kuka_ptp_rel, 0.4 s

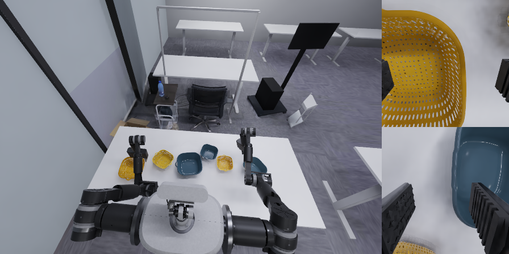R joints -47 83 91 -66 -16 114 41, 622 -458 122, -11 -32 -94, -78 -56 28, 44. L joints -114 -108 88 -106 22 128 9, 488 419 122, 2 -1 -100, -1 -100 1, 80. Camera -118 -30 1270, 66 5 -75, 9 -100 2

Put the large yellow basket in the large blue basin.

R: PTP_REL {A1 0.22, A2 -0.08, A3 0.87, A4 0.39, A5 -0.86, A6 0.23, A7 -0.02}
R: GRIP(43.2)
